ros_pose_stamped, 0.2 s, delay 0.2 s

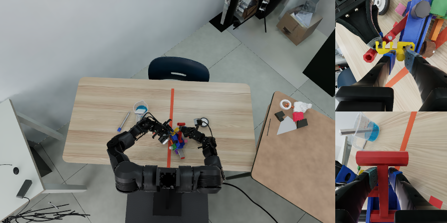R 312 -75 85, 53 75 -41, 25 -59 -76, 14. L 282 -12 104, 0 -72 -70, -47 61 -63, 11. Camera -41 -6 1324, 35 1 -94, 2 -100 -1
right_pose: {position: {x: 0.3124, y: -0.0747, z: 0.0846}, orientation: {x: -0.838, y: 0.014, z: -0.307, w: 0.450}}
right_gripper: {position: 0.0136}
left_pose: {position: {x: 0.2824, y: -0.0119, z: 0.1035}, orientation: {x: 0.224, y: -0.894, z: 0.377, w: 0.093}}
left_gripper: {position: 0.0112}

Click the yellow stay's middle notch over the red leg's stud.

right_pose: {position: {x: 0.3135, y: -0.0764, z: 0.0854}, orientation: {x: -0.836, y: 0.017, z: -0.312, w: 0.451}}
right_gripper: {position: 0.0000}
left_pose: {position: {x: 0.2819, y: -0.0156, z: 0.1078}, orientation: {x: 0.090, y: -0.930, z: 0.352, w: 0.050}}
left_gripper: {position: 0.0000}
